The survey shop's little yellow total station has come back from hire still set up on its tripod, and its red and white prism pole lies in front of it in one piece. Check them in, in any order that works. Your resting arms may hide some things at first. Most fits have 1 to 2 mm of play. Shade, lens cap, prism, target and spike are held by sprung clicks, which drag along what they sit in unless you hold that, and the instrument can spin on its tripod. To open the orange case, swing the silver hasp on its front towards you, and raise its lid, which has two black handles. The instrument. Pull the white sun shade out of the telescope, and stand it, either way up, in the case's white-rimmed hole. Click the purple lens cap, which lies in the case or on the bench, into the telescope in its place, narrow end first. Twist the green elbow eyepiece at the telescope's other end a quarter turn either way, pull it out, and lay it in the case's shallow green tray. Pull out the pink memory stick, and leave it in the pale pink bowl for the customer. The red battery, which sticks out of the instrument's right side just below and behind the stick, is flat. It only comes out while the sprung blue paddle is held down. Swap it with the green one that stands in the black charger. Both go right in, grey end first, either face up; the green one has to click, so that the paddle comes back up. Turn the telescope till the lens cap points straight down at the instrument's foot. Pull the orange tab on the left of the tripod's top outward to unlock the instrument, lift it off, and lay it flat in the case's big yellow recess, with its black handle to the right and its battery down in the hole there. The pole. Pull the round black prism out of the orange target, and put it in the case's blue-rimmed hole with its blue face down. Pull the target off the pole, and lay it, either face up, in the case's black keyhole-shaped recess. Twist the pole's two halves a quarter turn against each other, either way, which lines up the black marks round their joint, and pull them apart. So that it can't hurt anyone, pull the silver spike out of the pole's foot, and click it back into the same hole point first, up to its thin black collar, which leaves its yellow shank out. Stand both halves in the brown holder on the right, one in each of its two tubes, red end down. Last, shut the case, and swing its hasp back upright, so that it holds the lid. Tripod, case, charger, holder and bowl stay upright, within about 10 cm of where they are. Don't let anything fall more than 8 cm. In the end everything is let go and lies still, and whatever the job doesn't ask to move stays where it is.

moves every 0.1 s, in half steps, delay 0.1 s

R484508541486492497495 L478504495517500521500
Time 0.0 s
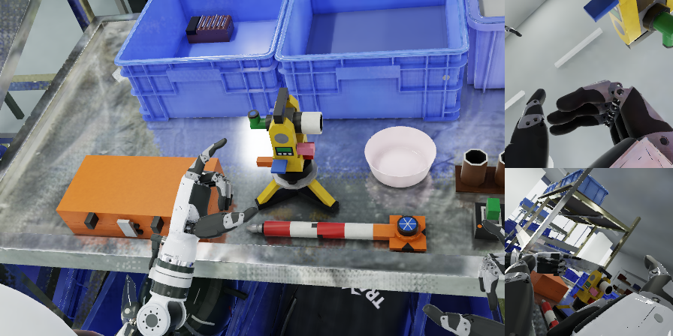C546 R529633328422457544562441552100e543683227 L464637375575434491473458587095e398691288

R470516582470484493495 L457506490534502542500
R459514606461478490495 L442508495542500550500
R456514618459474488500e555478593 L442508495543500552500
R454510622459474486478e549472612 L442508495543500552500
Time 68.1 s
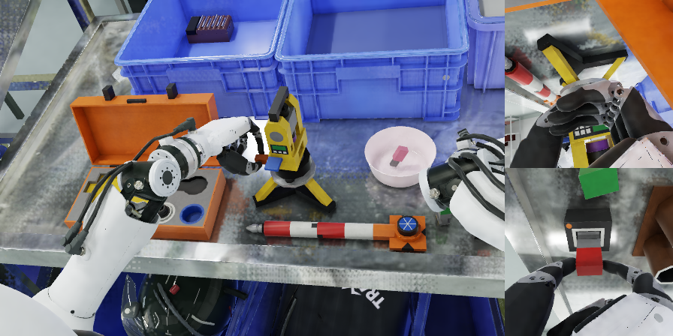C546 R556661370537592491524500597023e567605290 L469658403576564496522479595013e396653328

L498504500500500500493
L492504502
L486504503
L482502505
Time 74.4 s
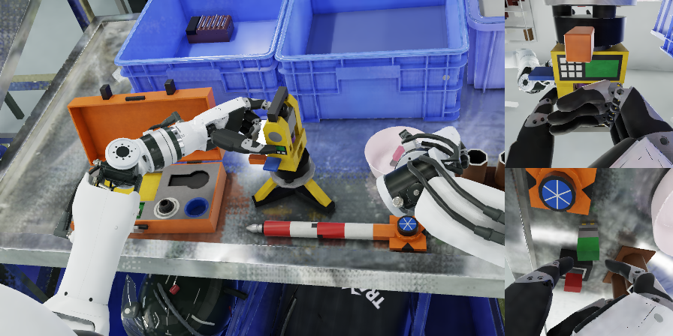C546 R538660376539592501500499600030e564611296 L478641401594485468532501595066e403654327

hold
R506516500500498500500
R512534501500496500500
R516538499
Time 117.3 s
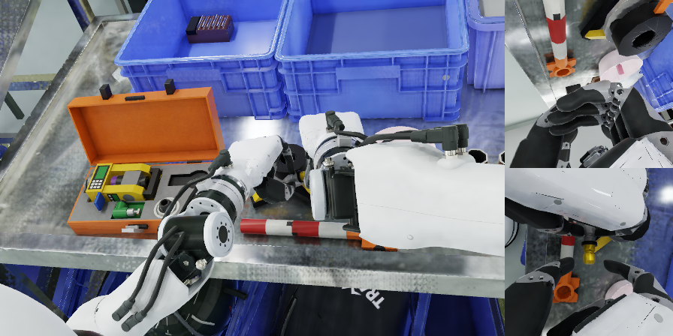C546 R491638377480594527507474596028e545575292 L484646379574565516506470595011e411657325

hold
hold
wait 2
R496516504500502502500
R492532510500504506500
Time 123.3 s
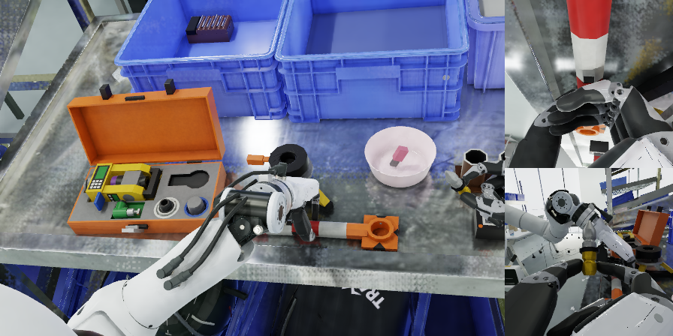C546 R539639358401492507506507600012e579616265 L488673376550585484518508598024e419650326

L502502498500500500482
L502502498498500500482
L502484498
L502466498
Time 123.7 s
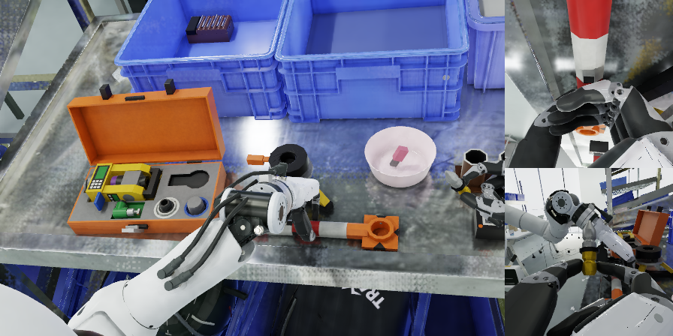C546 R539639358401492507506507600012e579616265 L488673376550585483518509598024e420650327

L502452502
L500450502
L498458502502500492490e487470515
L498464502499500486490e477482511
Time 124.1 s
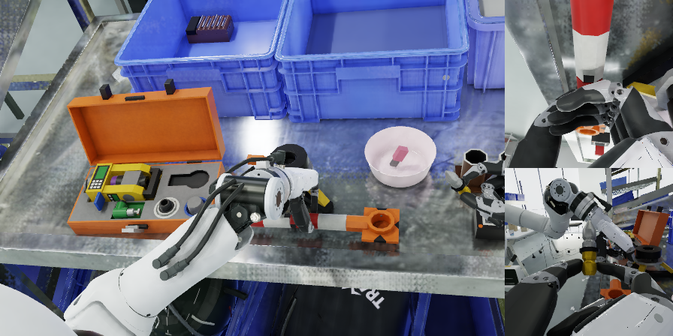C546 R539639358401492507506507600012e579616265 L488667375549585482518510598024e420646328

L490464506499500482490
L492458504497500478490
Re502510494 L490454502495500472490
Re502510494 L490450500494500468490
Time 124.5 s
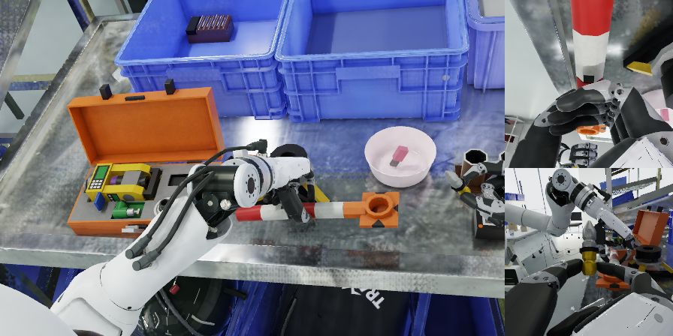C546 R539638358401492507506506600012e579616265 L488659375561576480521509597024e415645330

R504516496 L486442503492498464490
L486438501492498460490
R483470473 L484428501492500456490
R467458444502500502494 L484424501490500452490e478520495
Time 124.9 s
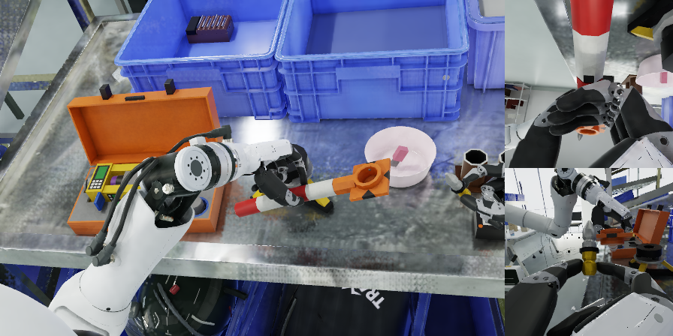C546 R538639357401492507506507600012e579617262 L486647374579557476523509597024e411648329

R460442416504500506494 L482418503489500448490
R455432406504502508494 L482418501489500446490
R428448427505502512494 L482422499487500445490
R406466453507502514494 L486424495487500443490
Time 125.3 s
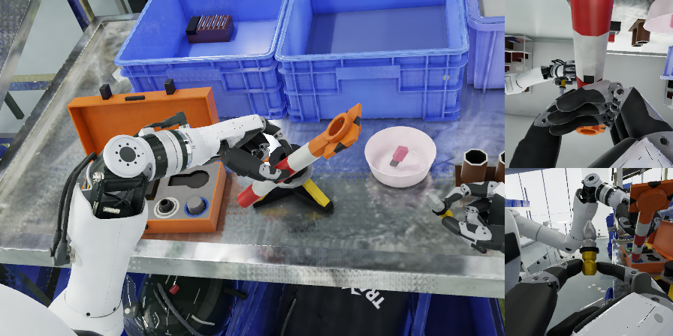C546 R527629343401488507506507600012e581617248 L482630374593522472527507596024e409654327

R383494486505498516494 L486428497487500443490
R378514512503496518494 L488432497487502443490
R373532532503492518494 L486436497487502443490
R372542540503490518494e481542645 L486438495487500443490e538530468
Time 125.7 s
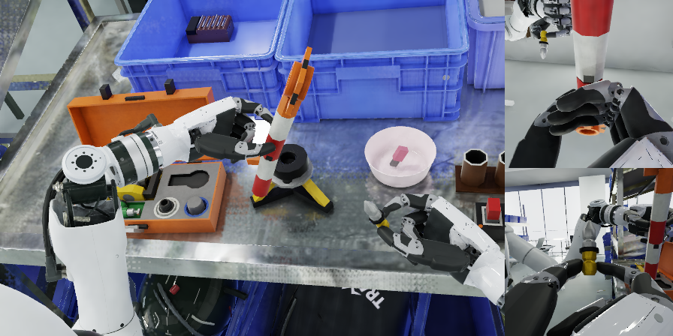C546 R510627341403477509508504600012e581617250 L480618373595486471529505595023e415660323

R399560563501490512494e469568636 L488440495487500445490e513532473
R434602583488494511494 L486442497487500445490
R457594600492496508494 L484446499487500447490
R463574600498494508494 L484448497487502449490
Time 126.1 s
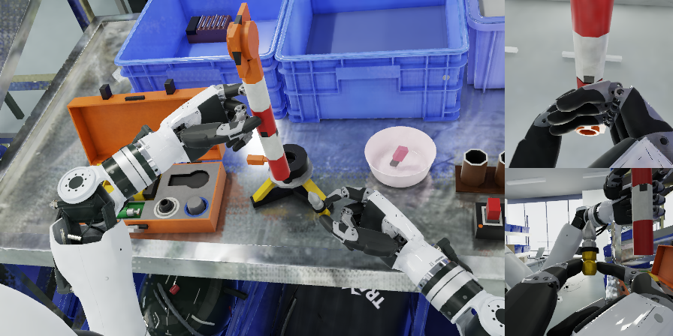C546 R494636354406467506506502600012e575625277 L477605372581447474531500595023e420666317

R465528572500496504494e460568550 L492470498495500470490
R464488542e479548519 L498494500498500492490
R487502515 Le478502505
R496508504 Le478502505
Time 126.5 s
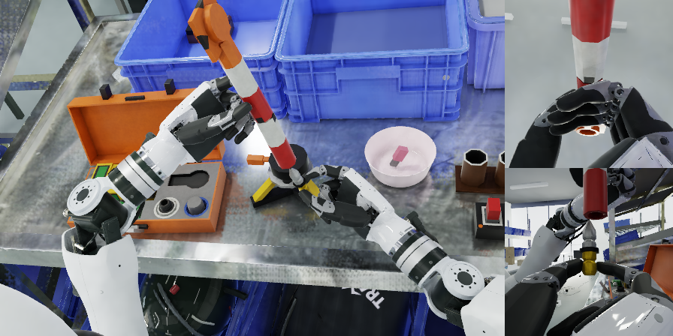C546 R488641370407464504503501600012e568636289 L475599372567429477531498595023e420670314

hold
hold
hold
hold
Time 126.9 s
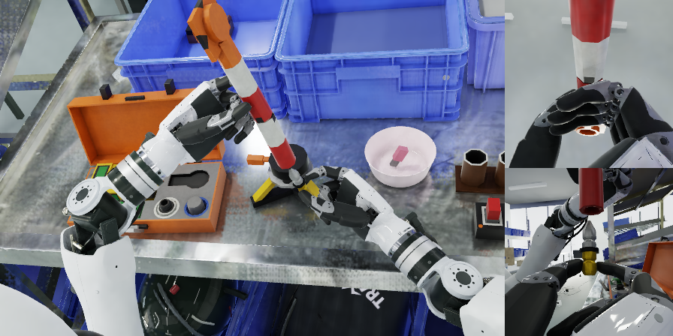C546 R487642370407465504504503600012e568636289 L475599372567429477531498595023e417670315

hold
hold
hold
hold
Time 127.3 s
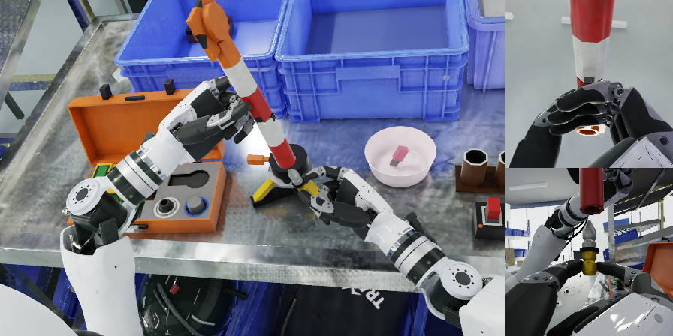C546 R487642370407464504503502600012e567637289 L475599372566429477531499595023e417670315

hold
R498494504502500506494
R496490508505500512494
R496496506502498508494
R496502502e496520498
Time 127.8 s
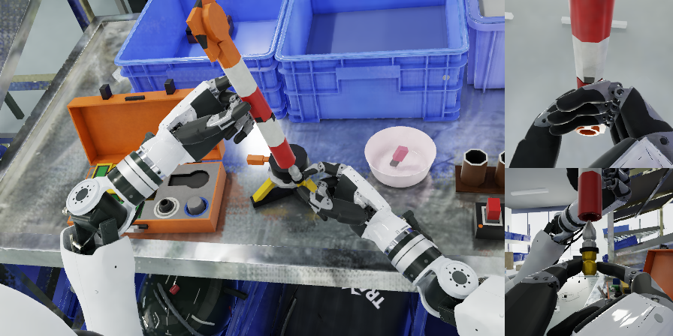C546 R487640371408460503503501600012e566638290 L475599372567429477531499595023e417670315

R498488502e502516490
R496486498
R496480498
R498470500
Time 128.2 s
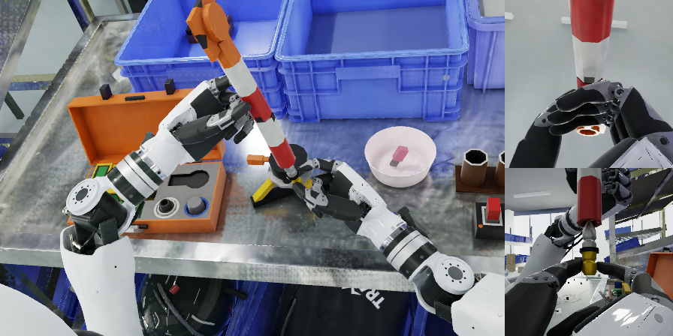C546 R485638371408460502502501600012e566640289 L475599372567429477531498595023e417670315

R500472502e504508492
R500476502e502514492
R500496500
R498494500
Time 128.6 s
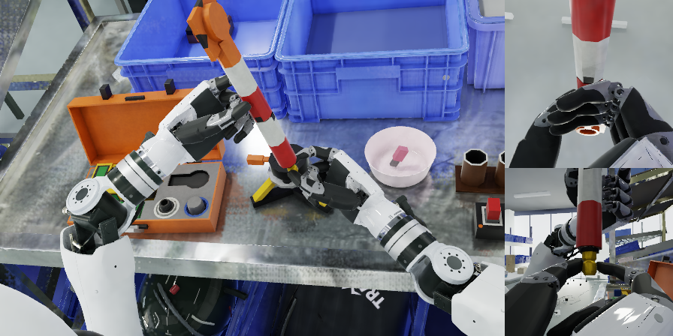C546 R485632372409460502502500600012e567641288 L475598372567429477532498595023e417670315

R500494500
R502494500
R502494500
R502494500
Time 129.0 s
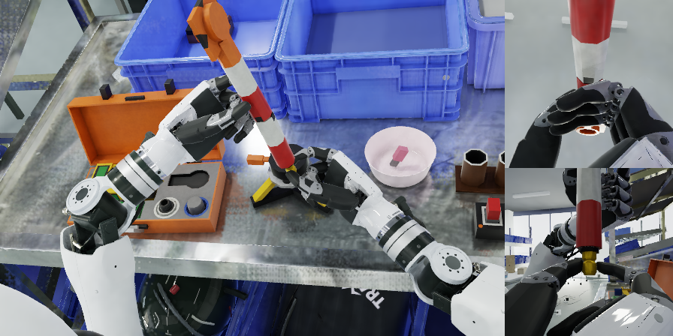C546 R484632372408460503503501600012e567641288 L475598372566429477532498595023e417670315

R502498500
R504502500
R502502500e498514496
R502502500e498514496
R500508498
R498506500
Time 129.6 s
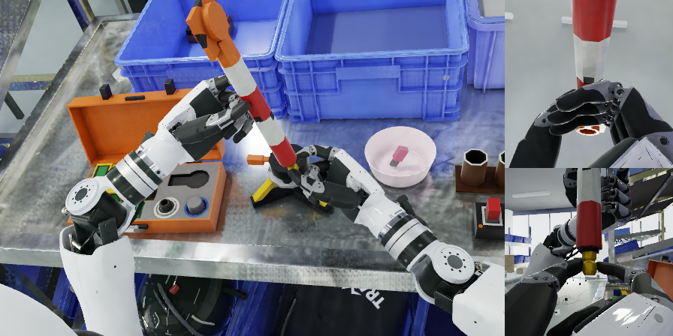C546 R485632372408460503503501600012e567642287 L475598372566429477531498595023e417670315

hold
hold
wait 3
R500500500500500500519
R500500500500500500519
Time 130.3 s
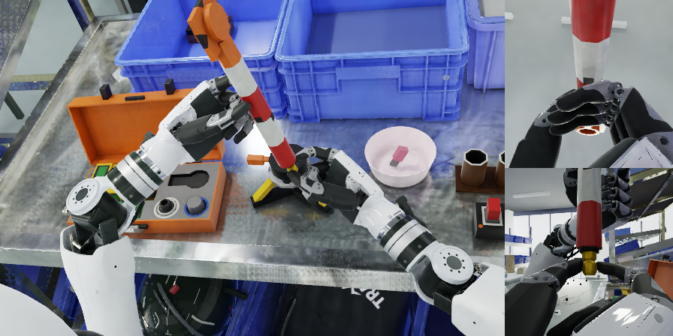C546 R485632372408460503503501600012e567642288 L475599372567429477531498595023e417670315

R500500500500500500514
R500500500500500500505
hold
hold
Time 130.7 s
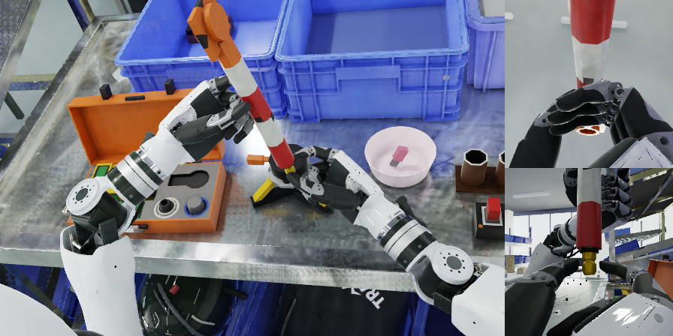C546 R485632372408460503503501600019e567642287 L475599372567429477531499595023e417670315

hold
R522508499500502498500 L477510511500484506490
R544516500500504494500 L451522524499468512490
R541500510495516474505 L451532530497456516490
R521478515490526454505 L465536530497452516490e473524483
R506448510493526446507 L517536515499454516490e499520480
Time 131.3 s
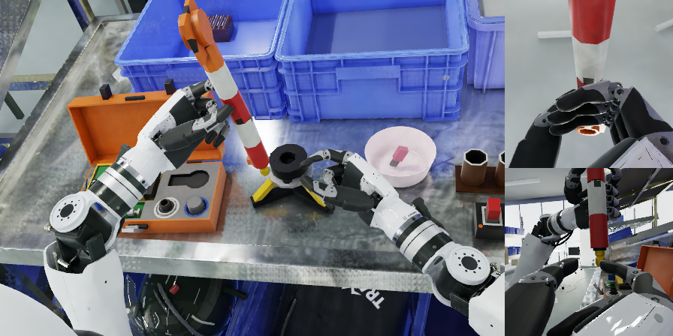C546 R489636372406468508507504600020e569640284 L468602376575434492512501599023e415673313

R504440510495526446506 L557538509497454518490
R501438512495526448508e506438500 L574528496497466514490
R497436512495524448507e493442516 L566520493499474512490e505488512
R490450510493524448506 L534510498500486508490
